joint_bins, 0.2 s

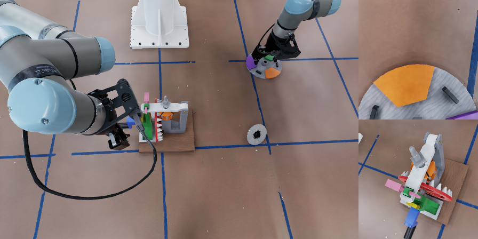R joints 55 -33 74 -112 146 -73, 593 -120 238, -35 18 -92, 89 36 -27, 86. L joints -19 -73 -114 -127 -104 -84, 231 455 15, 0 0 -100, 12 -99 0, 88. Camera 863 -5 804, -43 7 -90, 7 100 4

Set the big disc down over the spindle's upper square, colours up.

128 128 128 128 128 128 252 128 128 128 128 128 128 254
